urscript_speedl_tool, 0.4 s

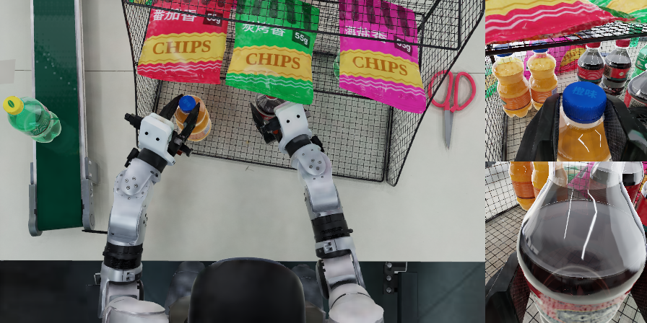R 48 906 329, -45 24 86, 89 2 46, 61. L -93 817 291, 48 8 88, 88 -1 -48, 28. Camera 995, 0 97 22, 100 0 0

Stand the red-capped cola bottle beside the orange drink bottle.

speedl(in_tool([-0.013, -0.013, -0.137, 0.09, 0.00, -0.02]), a=5) # right
rq_move(117) # right
speedl(in_tool([-0.006, 0.088, -0.042, -0.23, 0.00, 0.03]), a=5) # left
rq_move(209) # left
